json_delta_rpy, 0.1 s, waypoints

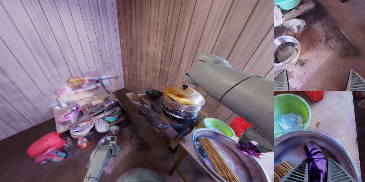R 270 -604 178, 17 -29 -94, -86 -51 0, 36. L 425 225 -185, 48 0 -88, 0 -100 0, 119. Base. Camera 48 26 674, 87 0 -50, 0 -100 -1

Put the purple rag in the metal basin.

{"right": {"position": {"x": -1.2, "y": 6.1, "z": -9.0}, "rotation": {"roll": 0.4, "pitch": 0.5, "yaw": 1.3}, "grip": 0.13}, "left": {"position": {"x": 0.1, "y": 0.0, "z": 0.2}}, "base": {"forward": -0.2, "left": 0.0, "turn_left": 0.0}}
